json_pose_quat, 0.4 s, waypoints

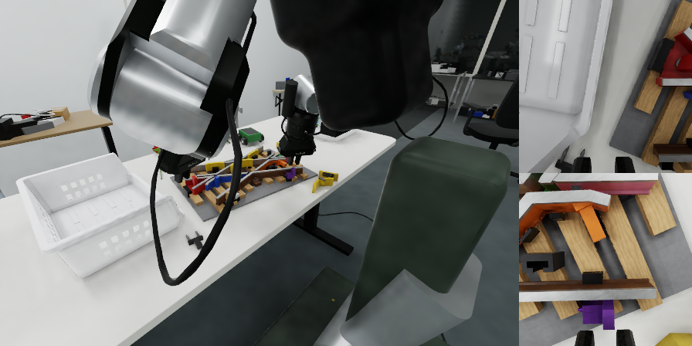R 153 -103 82, 23 -14 -96, -53 -85 0, 17. L 234 265 142, 25 7 -96, 23 -97 -1, 18. Camera -295 509 447, 62 -62 -48, -70 -71 0
{"right": {"position": [0.153, -0.103, 0.082], "rotation": [0.035, 0.953, -0.272, 0.129], "gripper": 0.017}, "left": {"position": [0.234, 0.265, 0.142], "rotation": [0.020, -0.985, -0.112, -0.131], "gripper": 0.018}}

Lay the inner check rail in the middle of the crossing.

{"right": {"position": [0.097, -0.101, 0.083], "rotation": [0.017, 0.903, -0.425, 0.053], "gripper": 0.025}, "left": {"rotation": [0.020, -0.985, -0.112, -0.130], "gripper": 0.017}}
